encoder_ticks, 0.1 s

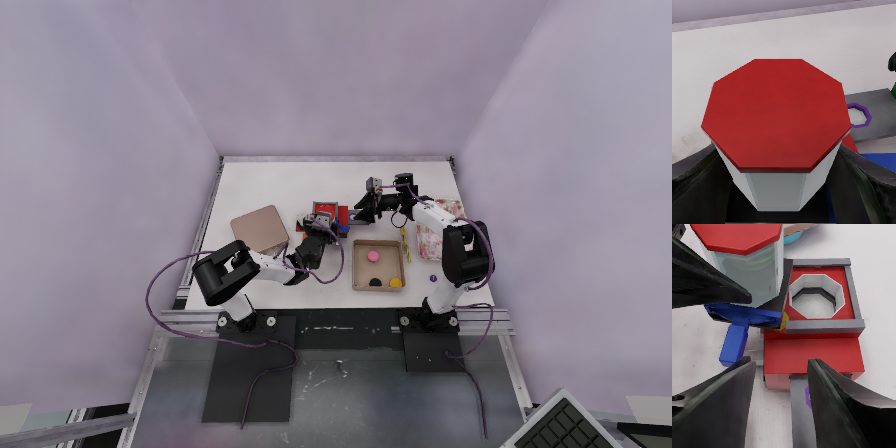R joints 14 99 63 -5 -68 -37, 347 -67 170, 6 97 -25, 100 -6 -1, 35. L joints -56 94 31 61 -43 -1, 321 44 153, 98 -22 -3, -22 -98 0, 63. Camera -164 14 945, 51 -1 -86, 0 -100 1
2207,3180,2766,1993,1270,1622,35,1416,3116,2395,2740,1561,2034,63

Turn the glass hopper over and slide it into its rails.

2207,3180,2766,1993,1270,1622,35,1420,3138,2367,2798,1571,2038,43
